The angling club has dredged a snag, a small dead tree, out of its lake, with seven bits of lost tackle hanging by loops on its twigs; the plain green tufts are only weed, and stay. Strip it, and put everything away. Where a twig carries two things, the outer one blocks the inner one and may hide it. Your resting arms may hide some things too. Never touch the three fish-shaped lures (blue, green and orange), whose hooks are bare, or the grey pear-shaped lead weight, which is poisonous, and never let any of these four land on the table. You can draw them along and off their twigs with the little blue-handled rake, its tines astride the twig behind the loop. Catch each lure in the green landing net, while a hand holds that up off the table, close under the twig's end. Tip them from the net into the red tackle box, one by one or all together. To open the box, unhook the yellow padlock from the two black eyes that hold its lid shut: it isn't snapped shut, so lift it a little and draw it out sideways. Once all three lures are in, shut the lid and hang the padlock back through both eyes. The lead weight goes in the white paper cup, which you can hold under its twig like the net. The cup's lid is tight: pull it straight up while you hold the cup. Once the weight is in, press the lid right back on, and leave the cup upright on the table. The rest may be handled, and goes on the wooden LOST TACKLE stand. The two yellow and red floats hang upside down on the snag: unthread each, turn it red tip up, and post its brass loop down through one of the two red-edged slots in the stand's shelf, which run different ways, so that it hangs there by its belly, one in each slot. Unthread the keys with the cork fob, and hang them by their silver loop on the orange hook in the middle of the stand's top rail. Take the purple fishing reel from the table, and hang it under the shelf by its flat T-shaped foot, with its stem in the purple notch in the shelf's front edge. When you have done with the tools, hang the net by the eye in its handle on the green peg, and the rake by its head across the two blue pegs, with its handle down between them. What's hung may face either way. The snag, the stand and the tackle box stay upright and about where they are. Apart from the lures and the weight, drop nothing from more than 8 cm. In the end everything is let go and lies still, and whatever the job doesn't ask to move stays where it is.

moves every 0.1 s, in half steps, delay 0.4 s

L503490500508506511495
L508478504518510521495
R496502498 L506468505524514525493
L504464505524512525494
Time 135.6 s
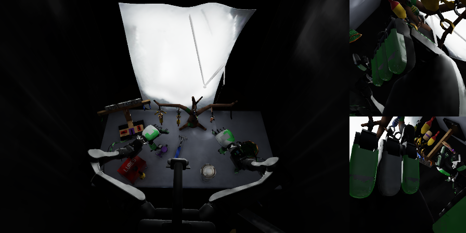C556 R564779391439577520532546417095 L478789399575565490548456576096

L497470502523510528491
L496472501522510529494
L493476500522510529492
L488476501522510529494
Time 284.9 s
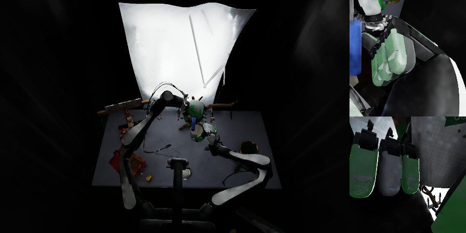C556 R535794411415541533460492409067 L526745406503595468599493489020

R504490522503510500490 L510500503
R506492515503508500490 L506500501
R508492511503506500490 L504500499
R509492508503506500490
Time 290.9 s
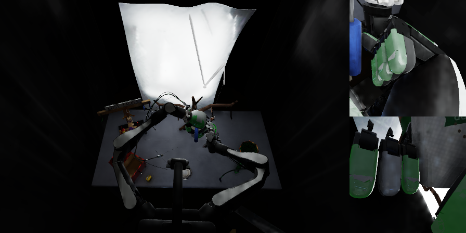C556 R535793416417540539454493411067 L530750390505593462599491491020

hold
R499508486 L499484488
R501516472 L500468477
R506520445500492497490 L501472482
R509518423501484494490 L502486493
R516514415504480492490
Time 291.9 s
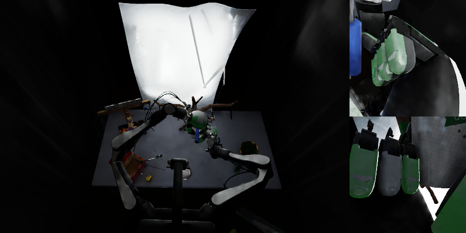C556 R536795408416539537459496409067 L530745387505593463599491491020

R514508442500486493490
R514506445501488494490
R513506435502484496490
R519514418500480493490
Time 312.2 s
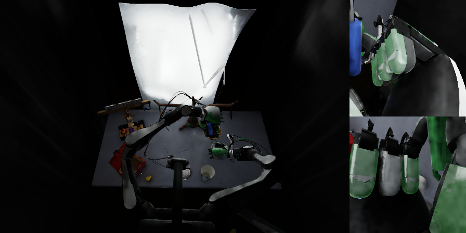C556 R567796390506590543597485518023 L548748400509597476599493511020

R458474517490478503490 L467500510510528500490
R438458521492470503490 L458506511509534496490
R439460516493472500490 L458510517510530493490
R456472511497480500490 L463512518504518495490
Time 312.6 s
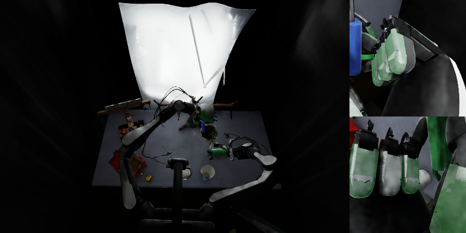C556 R562795388499592539595489529023 L539747405505598483600495499020

R471480512500486497490 L466520518500508500490
R483486510501490494490 L472522519500504500490
R486486511501492494490 L476522518502502499490
R486488508500494497490 L479520516
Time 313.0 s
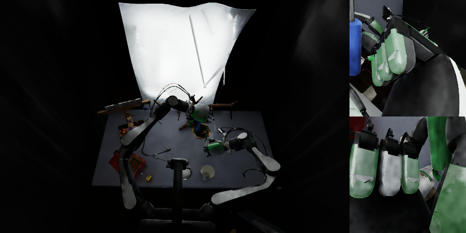C556 R553789391493595532589492545023 L533747408506599491597492477020

R488490507 L481518512
R492492506500496497490 L484514509500502500490
R494494505 L488512507
R494494505500496497490 L490512507
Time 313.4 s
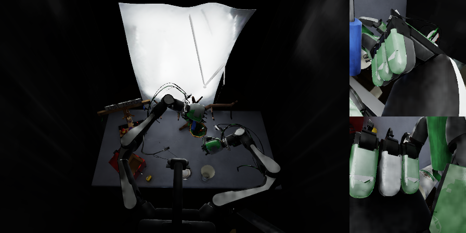C556 R550786393494595531586489550023 L528751411506600492596492474020

R494494505 L490512507500502497490
R492494506499498498490 L490512507
R494498505 L492508503
R496500501 L496504501
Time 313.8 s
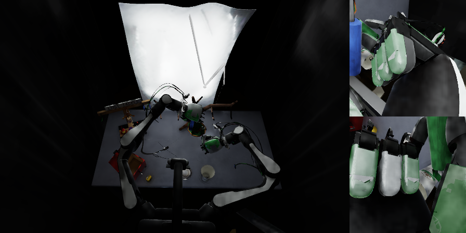C556 R548784394494595531584488552023 L526753413506600493596493473020

hold
hold
hold
hold
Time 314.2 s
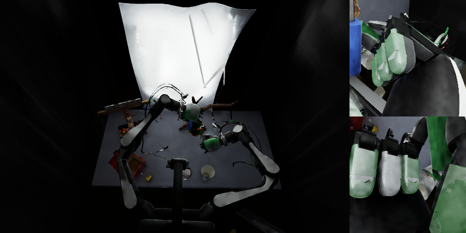C556 R547783395495595531584488553023 L524754414507600493596492473020

L496512505
L494522512
L494532509
L498534504500500503490
L502530499
L502530499
L502522483
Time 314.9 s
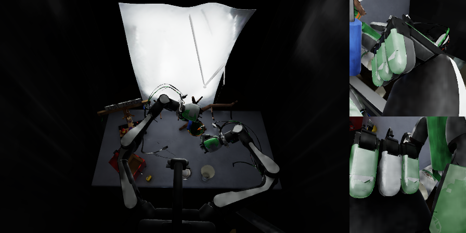C556 R547783395495595530584488553023 L523757416507600493596491473020

L503510468
L502502456
L499500456
L497500460
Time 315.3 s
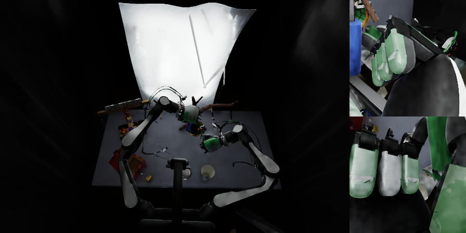C556 R547783394495595530584488553023 L523762416506600493596492473020

L497500460
L500496463
L499492466
L500488470
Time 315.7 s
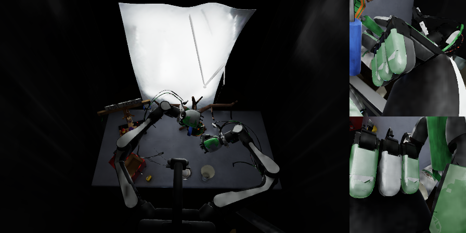C556 R547783395495595530584488553023 L524763408506600493596492472020

L498486471
L500486473
L500488473
L498494481
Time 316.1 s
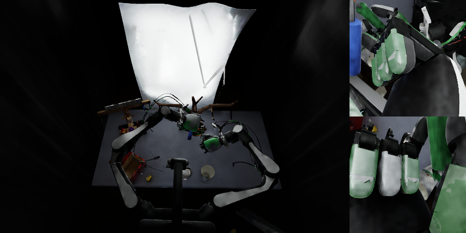C556 R547783395495595530584488553023 L524762401506600493596492472020

L498496484
L498498484
L498498481
L498498481
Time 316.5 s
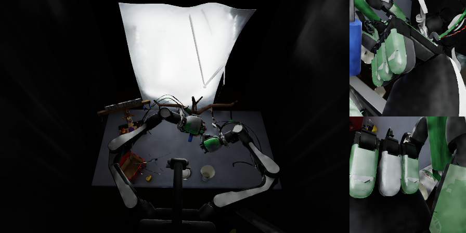C556 R547783395495595530584488553023 L525759397507600494596492473020

L501496484
L502496489
L501496494
hold
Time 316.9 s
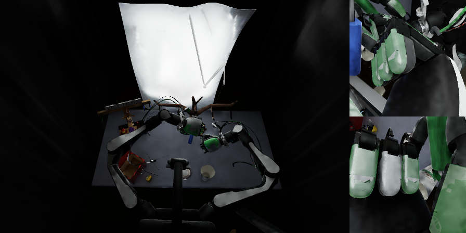C556 R547783395495595530584488553023 L524759393506600493596492472020

hold
hold
hold
L500484490
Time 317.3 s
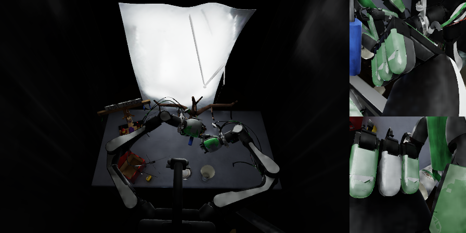C556 R548783395495595530584487553023 L525759391506600493596492472020

L502468476
R500506490 L500460507500496497490
R502512479 L499460546500490497490
R501514474 L497468562500486497490
R478518487506502498490 L483482560492488499490
R448522501514506499490 L471494552482492499490
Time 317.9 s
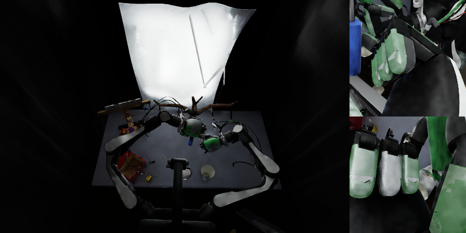C556 R547783395495595531584487553023 L525755389506600492596492472019

R427526503516508501490 L461500552476494501490
R418524497509506506490 L455500554477490502490
R416520495503506510490 L454498549479490506490
R423518498500506510490 L457498542479490506490
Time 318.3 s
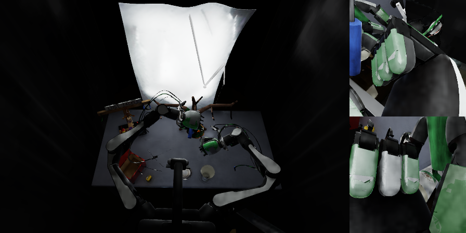C556 R545786392496594534584485552023 L522750399508599490597490480019

R445514496500504507490 L473496530487494502490
R454510499 L481498524491494502490
R458508501500502503490 L484502519491494502490
R462506503 L486504515492496503490
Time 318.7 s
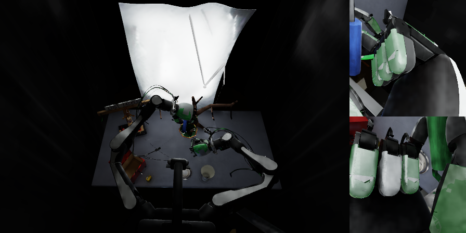C556 R532790393494592540588486546023 L513750409507597475599490488019

R467504502 L488504514492496503490
R470504500503500500490 L490504510494496502490
R476504501 L493504508494498502490
R478502501 L493506508
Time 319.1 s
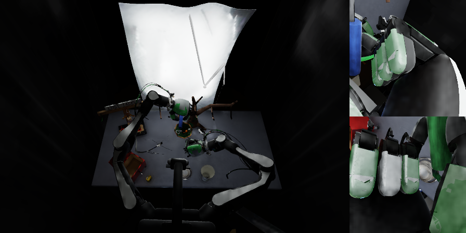C556 R524792394493591540589488543023 L508750414507595469599491494019

R481502502 L495506506497498502490
R481502502 L496504505496498501490
R482502503 L494504505496498501490
R490500503 L498504504
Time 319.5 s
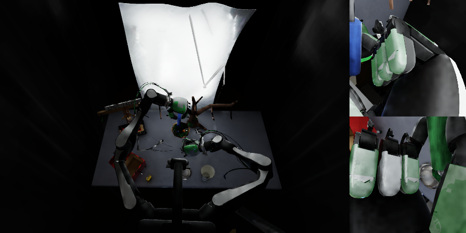C556 R519793394493591541590488542023 L505750416507594466600492497019

R494500502
L505502496
L505500496
L503500498
